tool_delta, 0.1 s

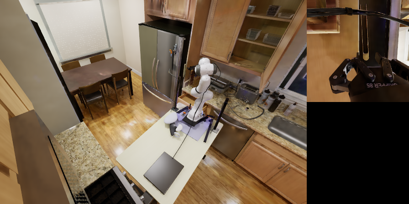R 522 984 1938, -57 27 77, -81 -2 -59, 55. Camera 1382, 0 65 76, 100 0 0

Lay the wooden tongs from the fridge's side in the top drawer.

R491500500499497498501
